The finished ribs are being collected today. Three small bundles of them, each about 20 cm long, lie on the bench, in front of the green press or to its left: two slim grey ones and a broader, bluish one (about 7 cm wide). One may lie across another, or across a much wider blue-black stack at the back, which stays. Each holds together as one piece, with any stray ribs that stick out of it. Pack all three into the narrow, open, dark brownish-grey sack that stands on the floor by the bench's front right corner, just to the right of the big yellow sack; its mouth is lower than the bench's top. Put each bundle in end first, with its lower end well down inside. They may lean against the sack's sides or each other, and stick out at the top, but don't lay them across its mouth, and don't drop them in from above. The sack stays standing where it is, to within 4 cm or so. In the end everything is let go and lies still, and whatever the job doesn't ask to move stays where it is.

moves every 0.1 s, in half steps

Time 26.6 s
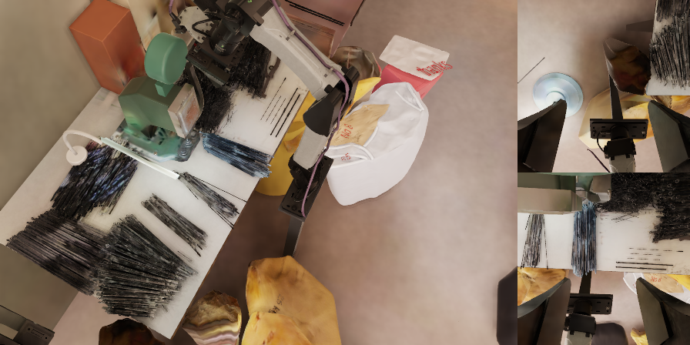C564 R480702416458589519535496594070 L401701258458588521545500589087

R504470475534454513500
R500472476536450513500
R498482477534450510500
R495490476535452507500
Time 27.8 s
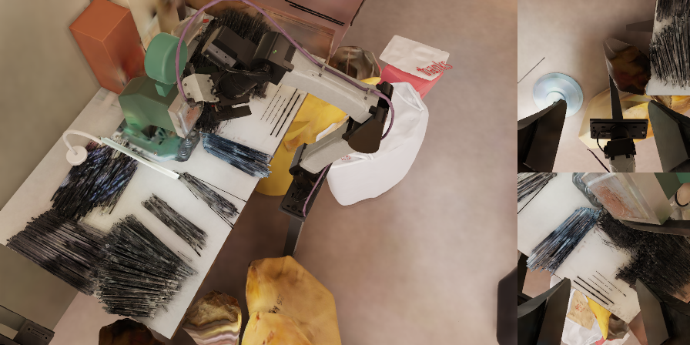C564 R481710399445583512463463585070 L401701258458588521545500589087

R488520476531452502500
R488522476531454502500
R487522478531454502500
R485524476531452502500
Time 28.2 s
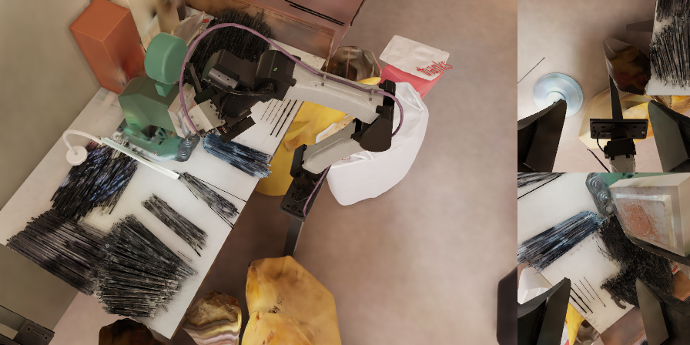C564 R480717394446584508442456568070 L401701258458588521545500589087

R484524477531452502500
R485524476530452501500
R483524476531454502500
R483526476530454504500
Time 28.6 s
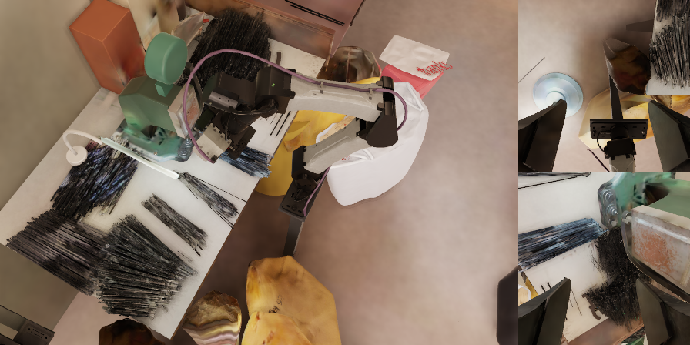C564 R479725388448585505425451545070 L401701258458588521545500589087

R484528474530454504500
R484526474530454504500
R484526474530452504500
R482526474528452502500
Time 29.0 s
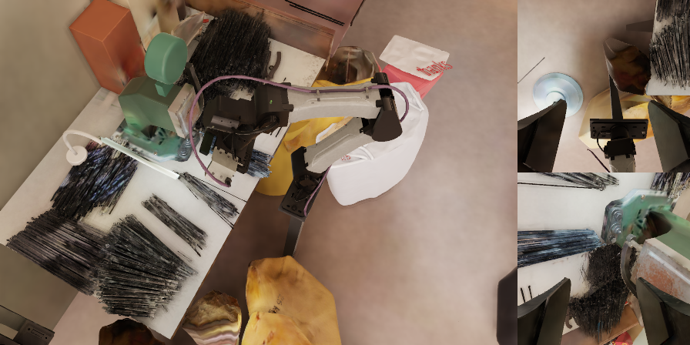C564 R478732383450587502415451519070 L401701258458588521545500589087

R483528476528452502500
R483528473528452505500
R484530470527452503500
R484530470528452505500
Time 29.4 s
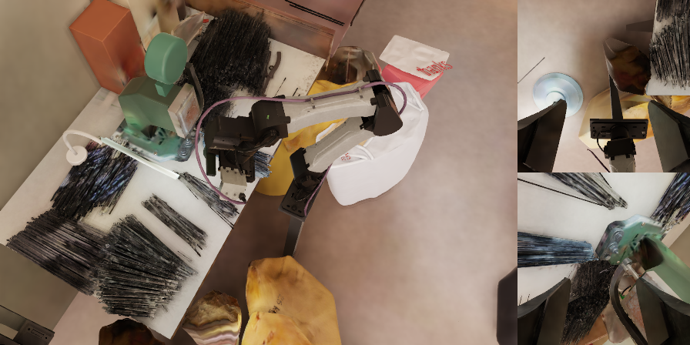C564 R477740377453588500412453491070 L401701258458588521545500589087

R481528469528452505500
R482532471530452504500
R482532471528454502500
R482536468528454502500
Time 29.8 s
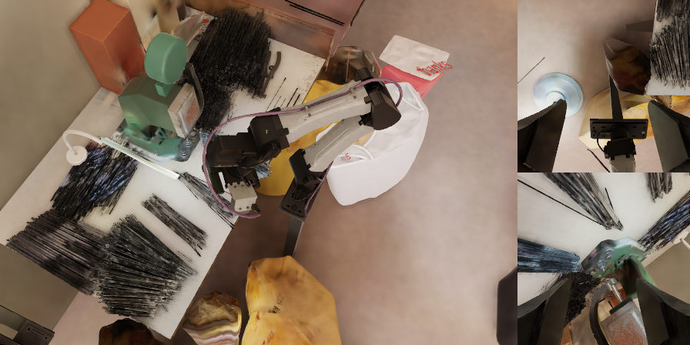C564 R476747372454589500417457464070 L401701258458588521545500589087

R484538467528452502500
R484538467528452502500
R485538469527452503500
R484538467528454505500
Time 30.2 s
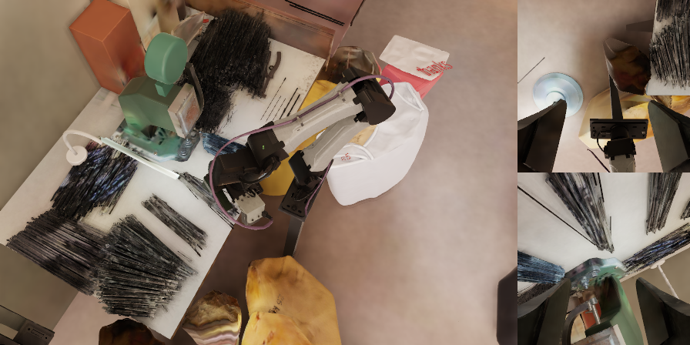C564 R476755366457590500428465440070 L401701258458588521545500589087

R489540466527454503500
R490538468525458504500
R491524477520468503500
R498518487514478502500
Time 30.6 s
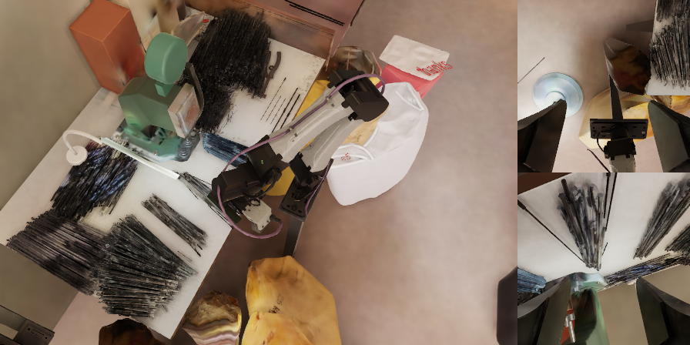C564 R476762361458591500441473424070 L401701258458588521545500589087

R503514493512486499500
R509518499510490497500
R511520502509492496500
R512518504509494496500
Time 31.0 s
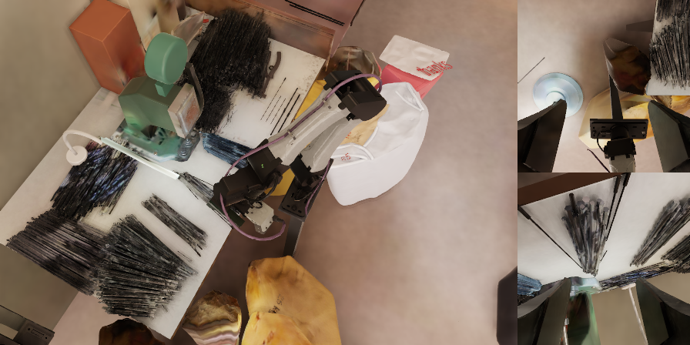C564 R477765361460592501445477420070 L401701258458588521545500589087

R511516502509494496500
R511516502508494494500
R511516502507494495500
R510512503508496497500
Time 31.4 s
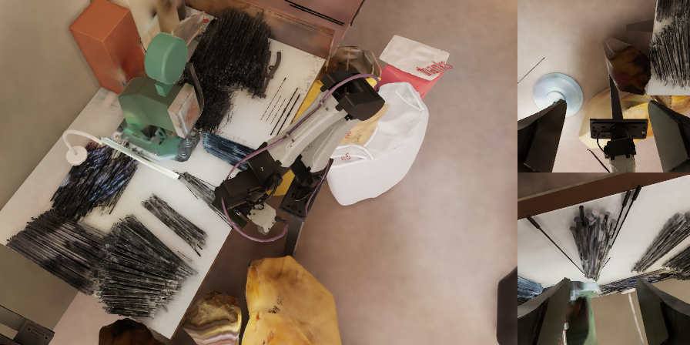C564 R478767360462593502446480418070 L401701258458588521545500589087

R507506503506496498500
R504502502
R503502505
R502502506
R502502506
R503502505
R503502505
R505502507
R505502507
R505502507
R503502505
R503502505
R503502505
R503502505
R503500505
R503500505
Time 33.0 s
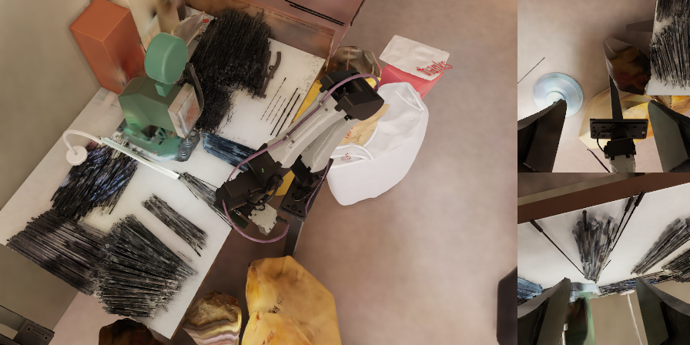C564 R479768360462593503447481418070 L401701258458588521545500589087

R503500505
R502502503
R502502503
R502502503
R502502503
R504502502
R502502503
R502502503
R502502503
R500504500502502496500
R498506497501506494500
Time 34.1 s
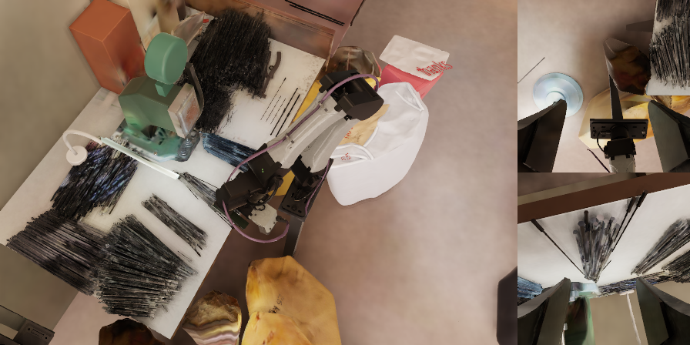C564 R479768360463593504447482417070 L401701258458588521545500589087

R495506496503506493500
R490500493501506494500
R486496490500506497500
R486496490500506497500
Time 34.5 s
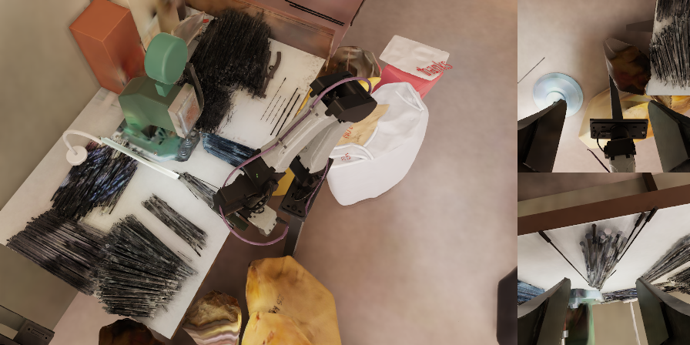C564 R479771361468595507446488417070 L401701258458588521545500589087

R487500492502506496500
R488502494502506496500
R487498492500506497500
R487498492500506497500
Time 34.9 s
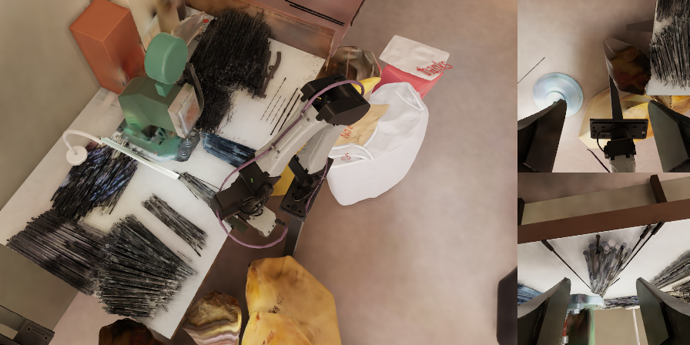C564 R480774361473596510444493417070 L401701258458588521545500589087

R487500492500508497500
R487500492500508497500
R488502494500506497500
R487502492500506497500
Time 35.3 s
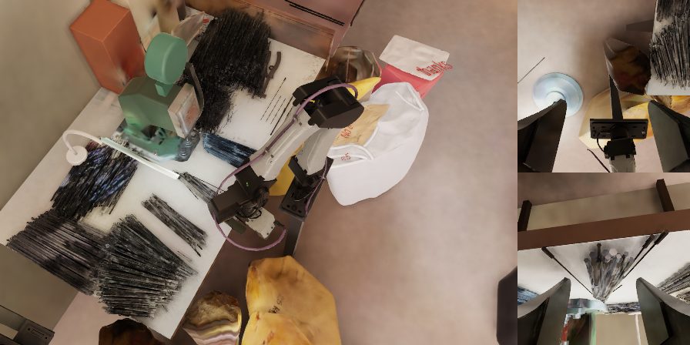C564 R480776361477596512443496418070 L401701258458588521545500589087

R486500490500506497500
R486502490500506497500
R486502490500506497500
R487502492500506497500
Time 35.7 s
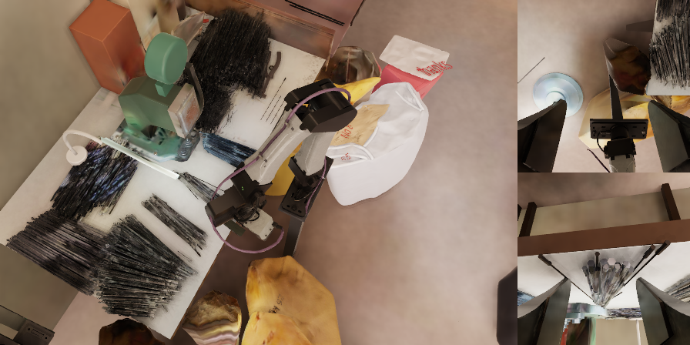C564 R480778361480597514442500418070 L401701258458588521545500589087

R487504492502506496500
R487504492502508496500
R500500500500500500500
R500500500
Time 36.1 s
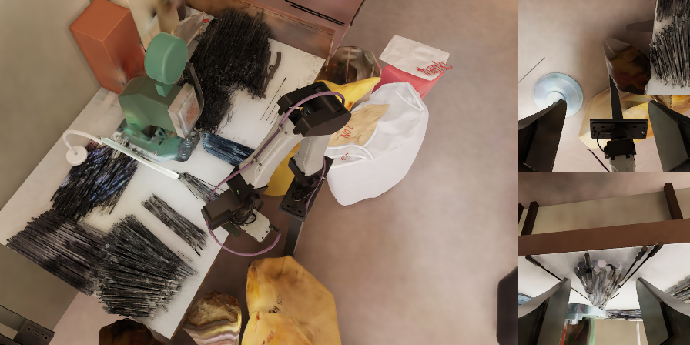C564 R478779360480597515441501419070 L401701258458588521545500589087

hold
R504500502
R504502502500500497476
R504506502500500497476
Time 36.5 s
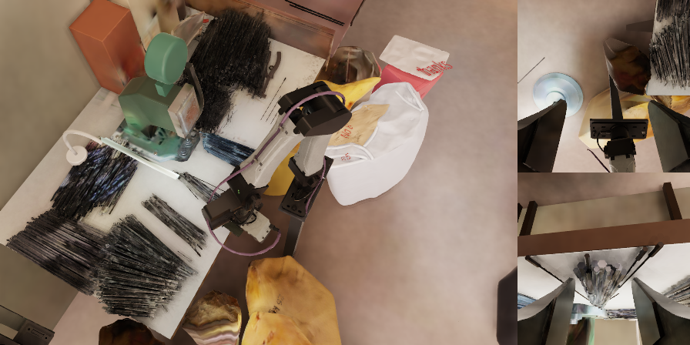C564 R478779360480597515442501419053 L401701258458588521545500589087

R506506501500500497460
R506506501500500497460
R507506503500500497464
R507506503500502497464
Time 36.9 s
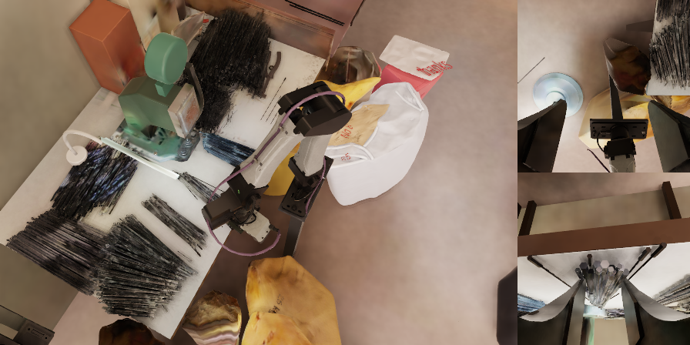C564 R478779360479597515442500419038 L401701258458588521545500589087

R507506503500502497463
R507506503
R507506503
R507506503
R507506503
R507504503
R507506503
R507504503
R507504503
R509492509504502495490
R510480515507504495490
R517456517507516500490
R524432520509526506490
R525410519509536516490
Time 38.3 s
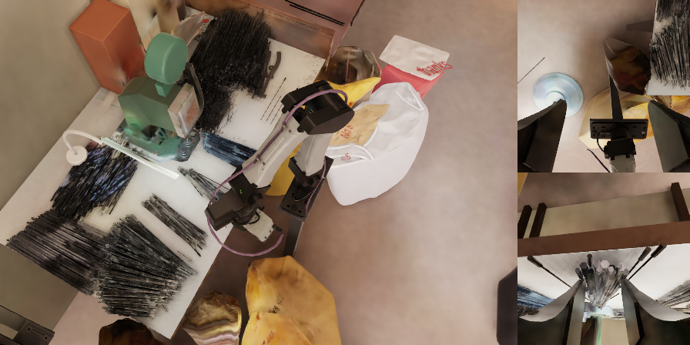C564 R481776361482597518437503422038 L401701258458588521545500589087

R519396516507544527490
R517398517505548531490
R522406524504550529490
R523412533501548529490
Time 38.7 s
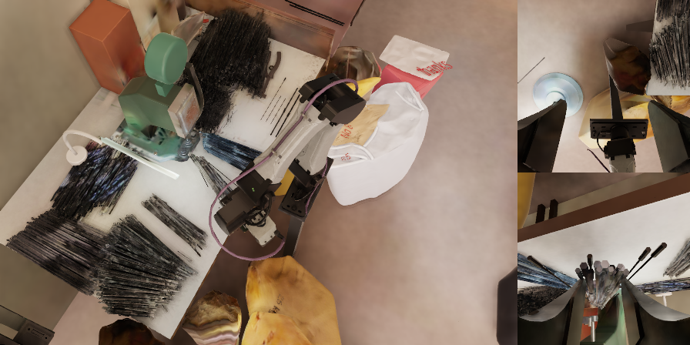C564 R485766361475594521424495435038 L401701258458588521545500589087

R521414537498546528490
R518418543496546530490
R515420548496544530490
R512426555495544528490
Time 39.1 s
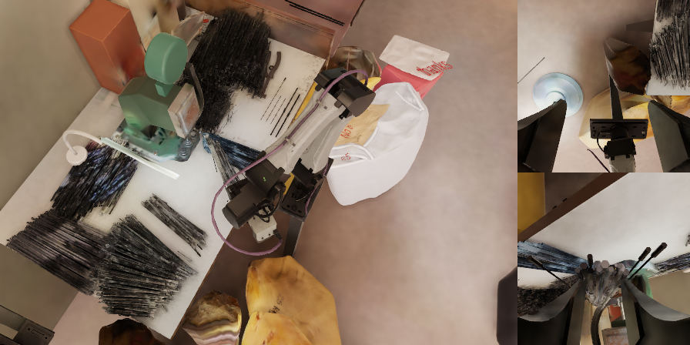C564 R489759365470593523414483452038 L401701258458588521545500589087

R509430562497544527490
R507434569497544527490
R507436576497546527490
R508440577496544525490
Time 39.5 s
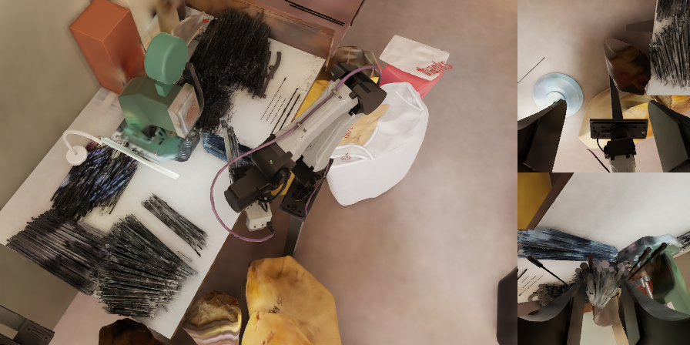C564 R491754373465591524408472473038 L401701258458588521545500589087

R509444579496544525490
R512450580496542522490
R512454580496540522490
R515458580496540522490
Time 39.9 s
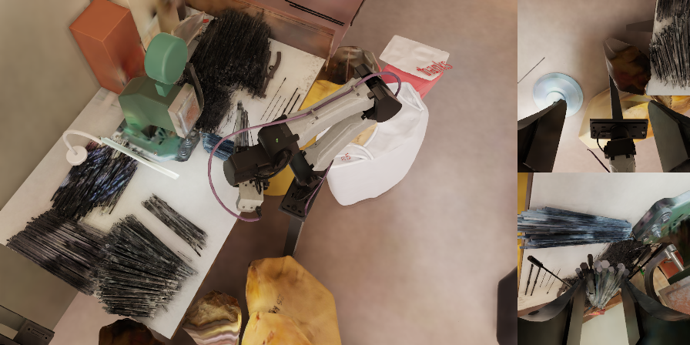C564 R492749384462588527408461497038 L401701258458588521545500589087

R517462576496538522490
R519466572496534522490
R520470569493532522490
R519470568495532523490
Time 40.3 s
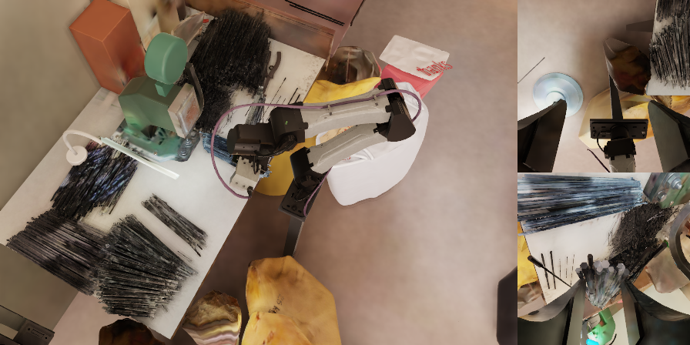C564 R496746396461586533414453521038 L401701258458588521545500589087

R515470566494532526490
R511468564496530530490
R507466566496532532490
R507464561499528533490
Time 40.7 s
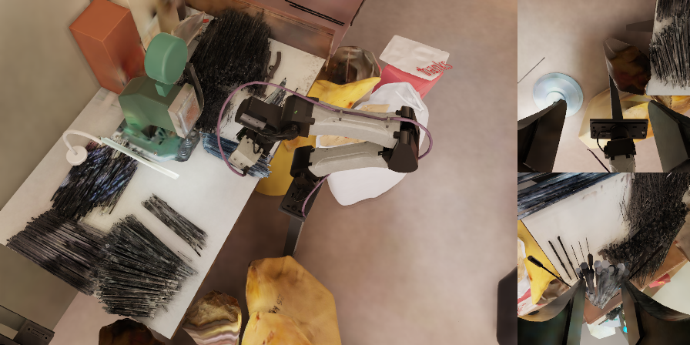C564 R503745407463584539427448544038 L401701258458588521545500589087

R503464552503524532490
R496464542505516528490
R494466533507512524490
R495464531509510520490
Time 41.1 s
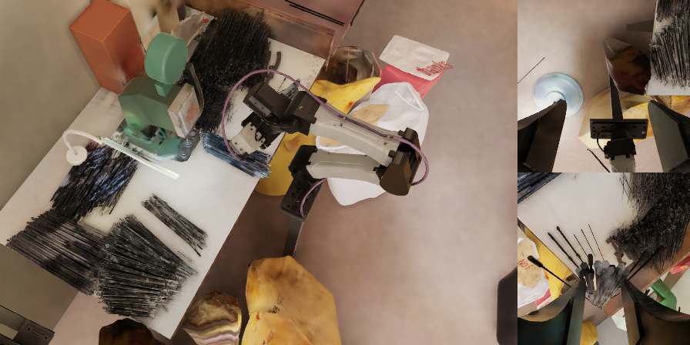C564 R507745413464583542437445555038 L401701258458588521545500589087

R495466528511508519490
R494466526512508516490
R494466526512508516490
R493466525513506515490
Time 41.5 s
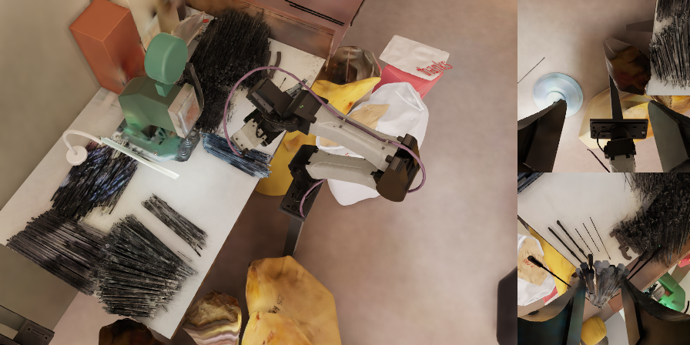C564 R510745414466583544441445559038 L401701258458588521545500589087

R496466525513508515490
R496466525513506515490
R492464523513504515490
R487464519513502515490
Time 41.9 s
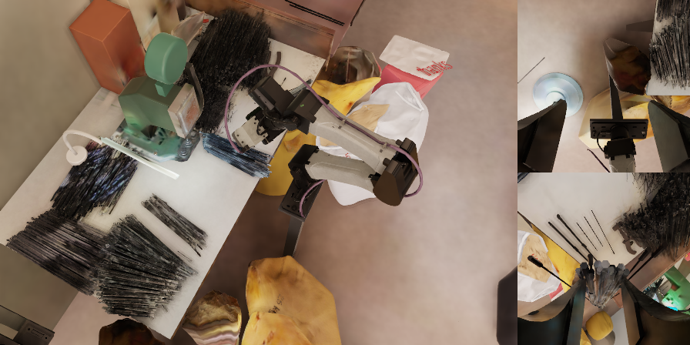C564 R511745416469583546443445561038 L401701258458588521545500589087

R483464517513498515490
R482464515513498515490
R480464517513498515490
R482464515513498515490
R482464515513498515490
R482464515513498515490
R482464515513498515490
R482464515513498515490
R482466515512498514490
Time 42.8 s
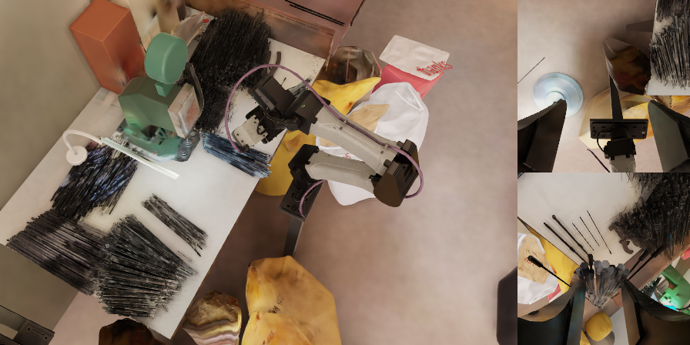C564 R511744416466581547444442560038 L401701258458588521545500589087

R486472512510498510490
R490478510507500507490
R493480507506500508490
R493482507505500507490
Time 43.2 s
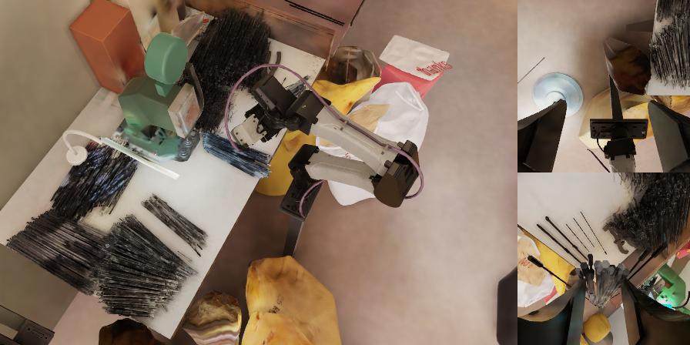C564 R510743417465580548445440559038 L401701258458588521545500589087

R495482506505500507490
R495484506503500505490
R495484506503500505490
R495484506503500505490
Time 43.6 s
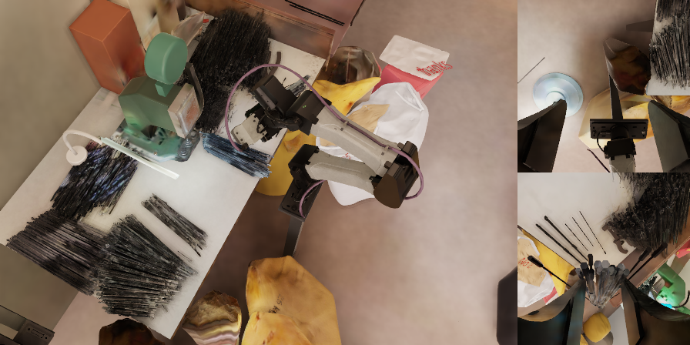C564 R510743417465580549445440558038 L401701258458588521545500589087

R493484505503500505490
R493484505503500505490
R493484505503500505490
R493484505503500505490
R493484505503500505490
R493484505503500505490
R495480513504504509490
R495476523506508515490
R498472538506512523490
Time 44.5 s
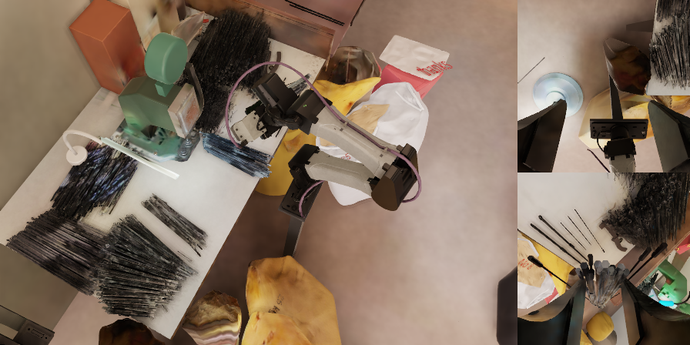C564 R510742419464578551450438560038 L401701258458588521545500589087

R497468548506514530490
R502462562508520536490
R501458570511522539490
R512460575509524537490
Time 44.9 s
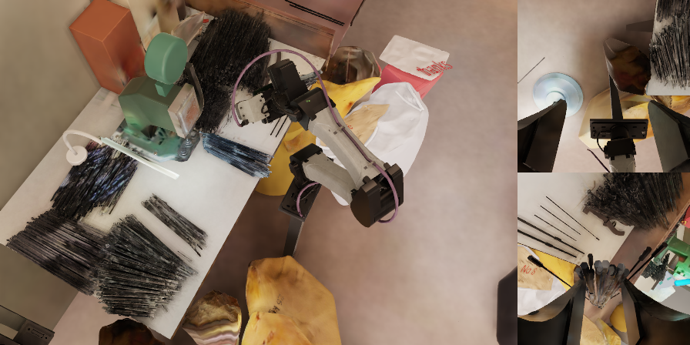C564 R515738429463571560471430565038 L401701258458588521545500589087

R520466577508526536490
R509472555508514526490
R512470555510514525490
R517468559510518527490
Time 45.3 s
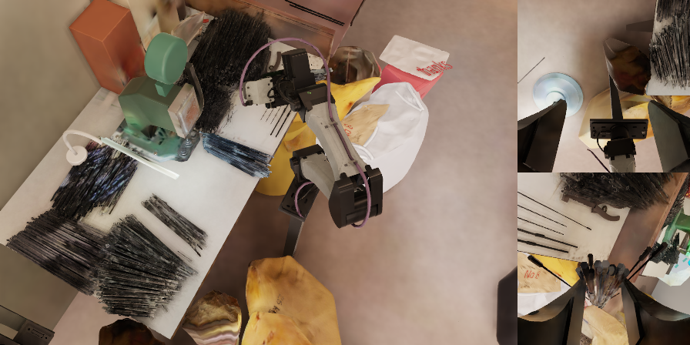C564 R521737437465567566489427568038 L401701258458588521545500589087

R518472553508518526490
R527470559508522526490
R529468562511524529490
R525466556511520526490
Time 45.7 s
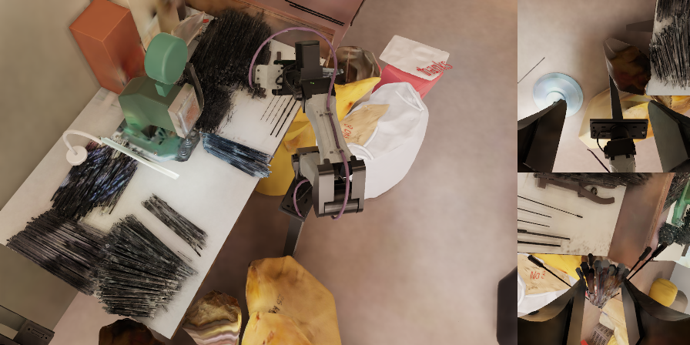C564 R529737445470564571507427568038 L401701258458588521545500589087

R533464560512524528490
R537468562509524530490
R532468556510522527490
R537468559511524529490
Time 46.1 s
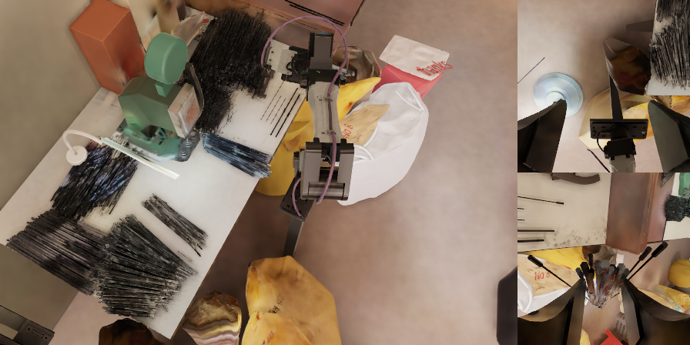C564 R537736452476562575525429566038 L401701258458588521545500589087

R538470561512524531490
R534472555511520526490
R539472558511524529490
R541472562512524531490
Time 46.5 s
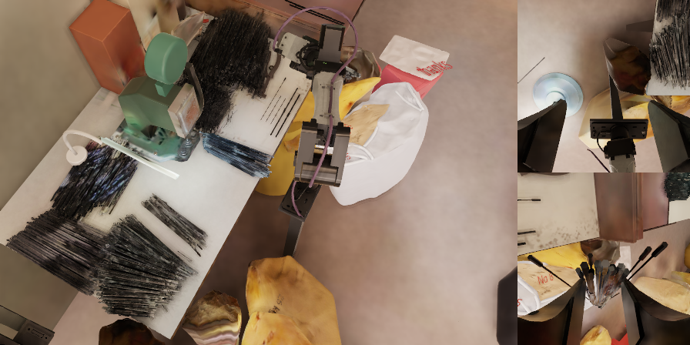C564 R545736459481560578542433561038 L401701258458588521545500589087

R535472556511520526490
R542476559511524529490
R544478562510526532490
R536478555511520526490
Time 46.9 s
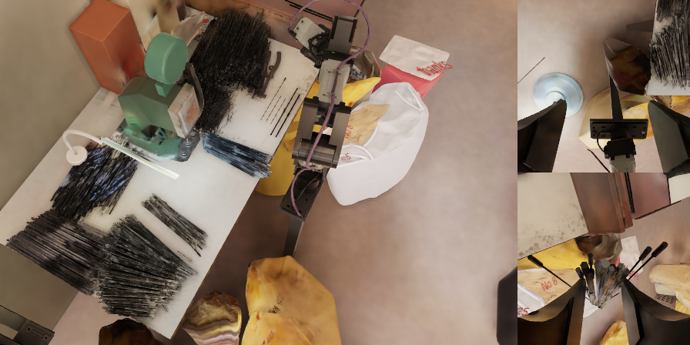C564 R553737466487558581558439553038 L401701258458588521545500589087

R543480558511524529490
R546480561512526531490
R539480556511522526490
R546484558511524529490
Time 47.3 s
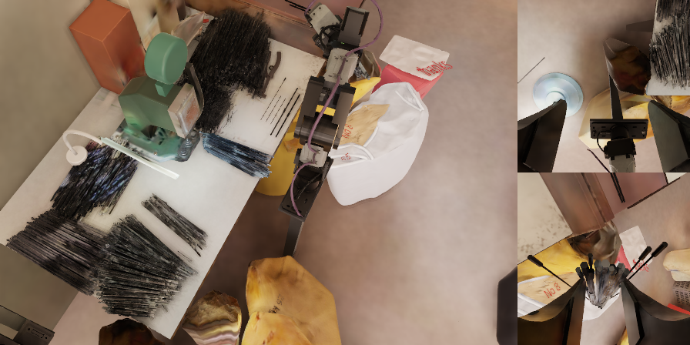C564 R561737473492556583572446544038 L401701258458588521545500589087

R550486560510528532490
R541486554511522526490
R545488556511526529490
R547492560510530532490
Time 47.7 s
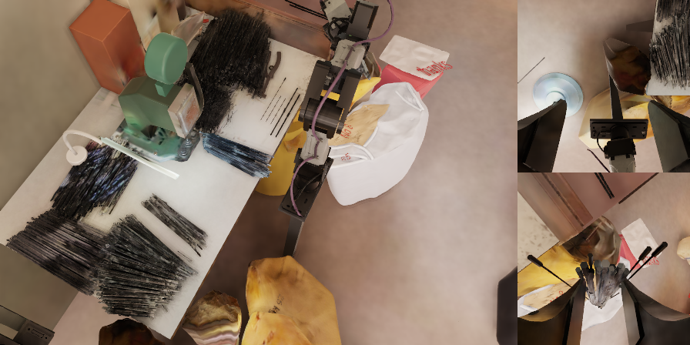C564 R568738479497555584583455533038 L401701258458588521545500589087

R543490553511524526490
R550494557511530526490
R556498558511534529490
R547494553510528525490
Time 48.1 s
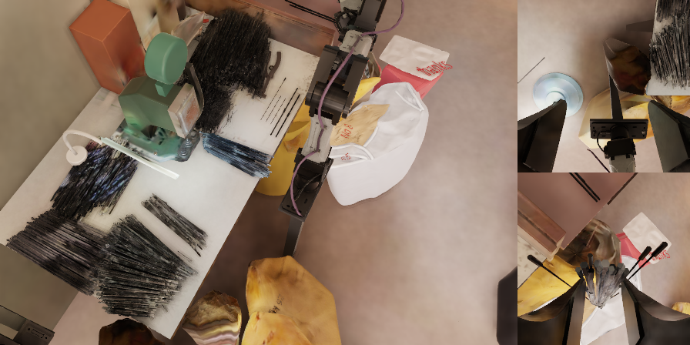C564 R575740487502553585592465520038 L401701258458588521545500589087

R552498556511532526490
R554502560509534530490
R544498552510528525490
R549506556510532527490
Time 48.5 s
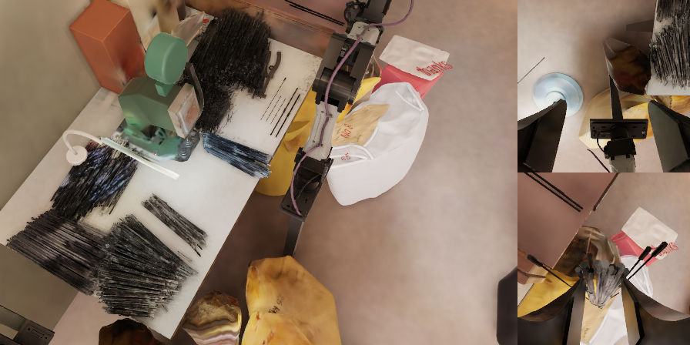C564 R582741495508552585597476506038 L401701258458588521545500589087

R552512556509536530490
R543506550510530525490
R545514554511532526490
R549518556512536531490
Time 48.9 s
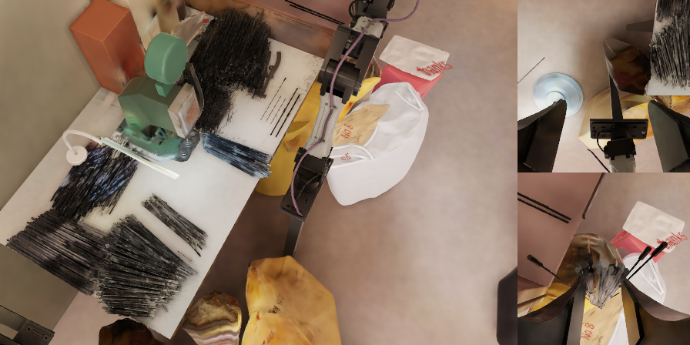C564 R588744502514552584599487492038 L401701258458588521545500589087

R543510553513530525490
R546516555514534527490
R549518559515538528490
R542512556515532524490
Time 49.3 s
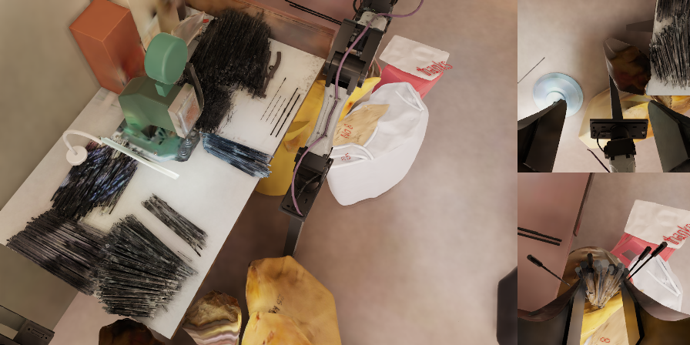C564 R594748510521551583597499476038 L401701258458588521545500589087

R544510562520526518490
R543508568524522513490
R543502575526518509490
R536526565523514505490
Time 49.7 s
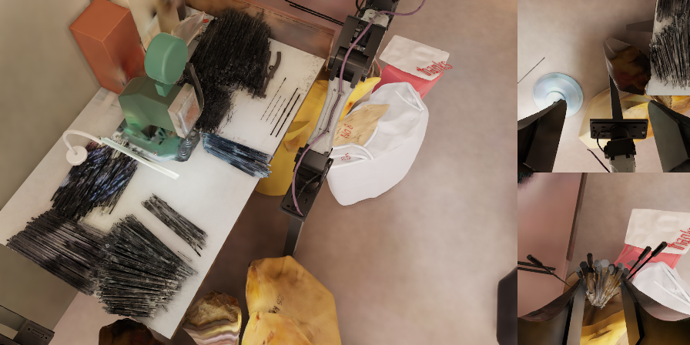C564 R599751519526547585594506468038 L401701258458588521545500589087

R524548551517510503490
R518564543514508502490
R511574534510506503490
R504576527508504501490
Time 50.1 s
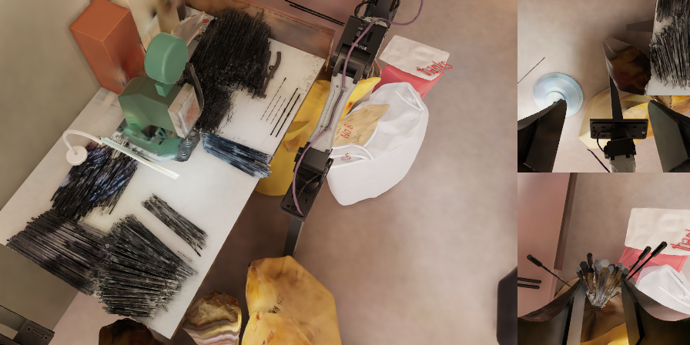C564 R601763523528546584593507465038 L401701258458588521545500589087

R502574523508504501490
R501550519508504501490
R496562515507504503490
R491572511505502504490
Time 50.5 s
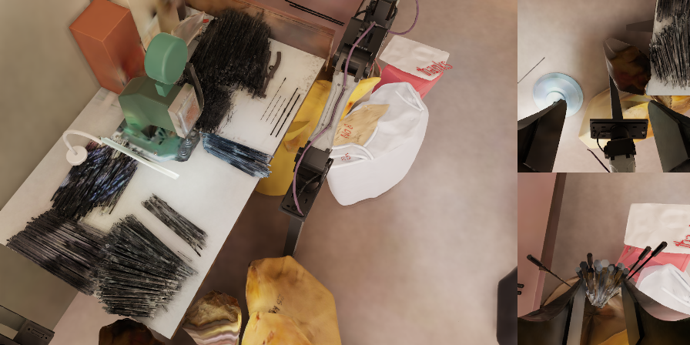C564 R603772524530545584593507464038 L401701258458588521545500589087

R488590511503502505490
R486582508502502506490
R483588504499502506490
R483586504499502506490
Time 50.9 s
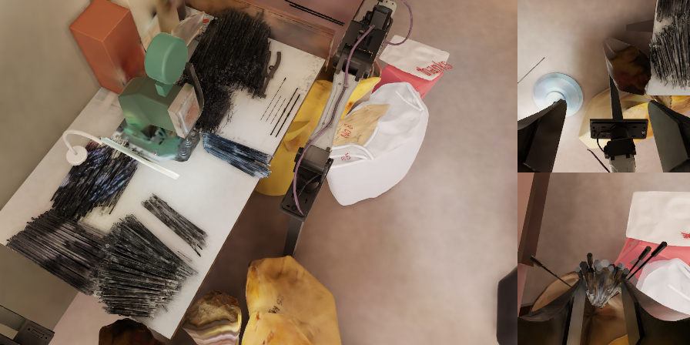C564 R602784524529548583593507463038 L401701258458588521545500589087

R486586508
R486574508501502504490
R486566508499502506490
R488546511
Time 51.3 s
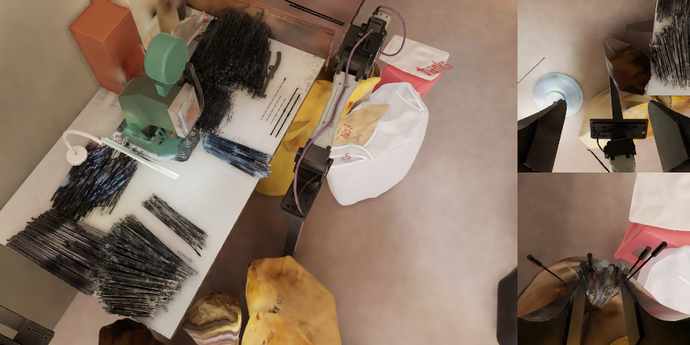C564 R600797522529552581593507463038 L401701258458588521545500589087

R490534514505502504490
R490534510503502505490
R489536508
R487536506501502504490
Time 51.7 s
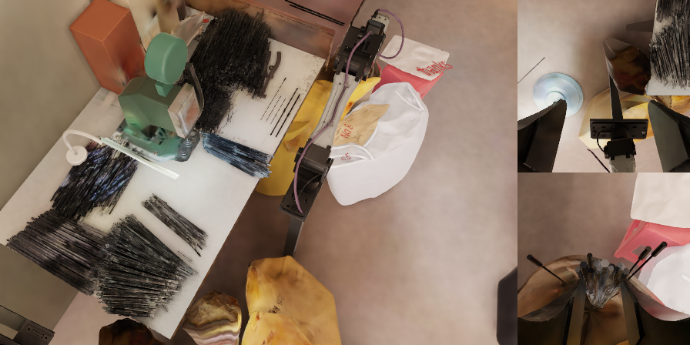C564 R600801522529553580593507463038 L401701258458588521545500589087

R489532508
R489530508
R487530506501502504490
R489530505
